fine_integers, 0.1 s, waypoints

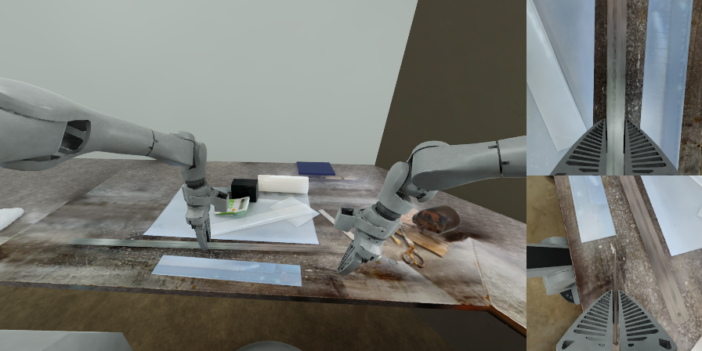R 212 -209 35, 8 25 -96, 95 -31 0, 6. L 326 235 29, 0 0 -100, -100 4 0, 28. Base. Camera -234 26 584, 89 1 -46, 1 -100 0
21168,-20945,3464,-24035,-17360,-3257,573,32644,23453,2890,21711,-22675,44,2838,0,0,0

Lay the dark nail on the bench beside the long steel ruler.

21168,-20945,2664,-24034,-17359,-3253,0,32644,23453,2290,21644,-22627,-84,0,-48,-20,8
